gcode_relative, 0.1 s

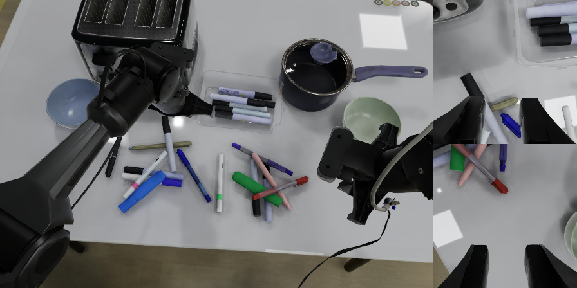R 294 -236 183, 24 5 -97, 90 -38 20, 26. L 449 73 131, 33 -7 -94, -27 -96 -3, 25. Camera 111 -14 692, 42 1 -91, 3 -100 0

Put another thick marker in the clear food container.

T1 G91 G1 X0.0 Y0.0 Z0.0 A0.0 B0.0 C0.0 S26.9
T2 G91 G1 X-5.1 Y3.7 Z-2.4 A-0.6 B1.0 C4.1 S24.9
